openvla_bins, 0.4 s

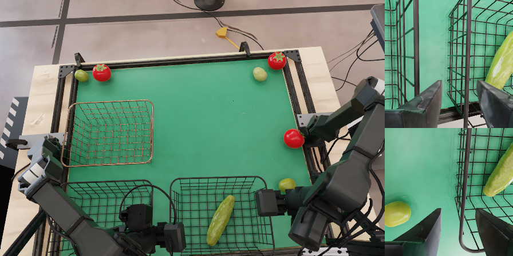R 234 205 673, -19 36 92, -98 -2 -20, 30. L -83 272 666, 36 8 93, 92 -18 -34, 30. Camera 867, -1 -37 -93

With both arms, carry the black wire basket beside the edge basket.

135 122 119 128 128 128 96 119 125 119 126 131 127 97
